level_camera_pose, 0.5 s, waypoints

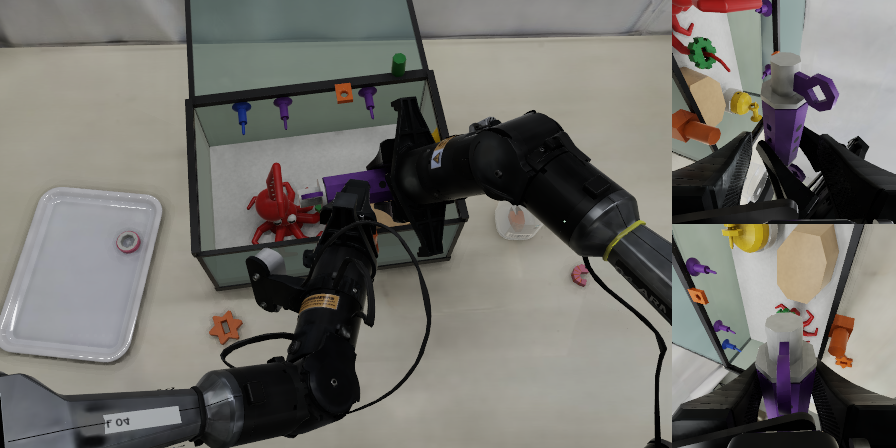R 46 621 322, -45 84 31, 15 41 -90, 37. L 13 603 280, 19 35 92, 0 -93 36, 56. Camera 852, -1 92 40, 100 1 0
R511655330455584531515541410037 L503651320519535592500407536056

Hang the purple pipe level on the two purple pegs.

R511655330455584531515541410000 L505654328520534592500406535056
